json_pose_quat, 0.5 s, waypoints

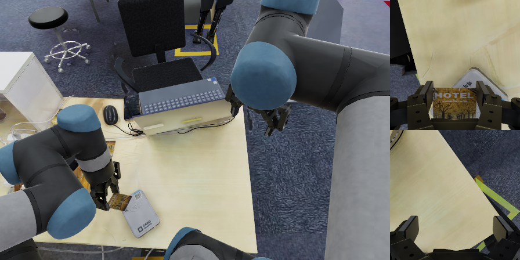R 336 -253 314, 1 0 -100, -65 -76 0, 85. L 231 135 101, -27 1 -96, 93 -24 -26, 47. Camera 2 -115 742, 59 0 -81, -1 -100 -1
{"right": {"position": [0.336, -0.253, 0.314], "rotation": [0.000, 0.938, -0.348, 0.004], "gripper": 0.085}, "left": {"position": [0.231, 0.135, 0.101], "rotation": [0.086, -0.782, -0.609, 0.103], "gripper": 0.047}}

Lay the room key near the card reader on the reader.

{"left": {"position": [0.232, 0.081, 0.057], "rotation": [0.000, -0.950, -0.312, 0.003], "gripper": 0.037}}
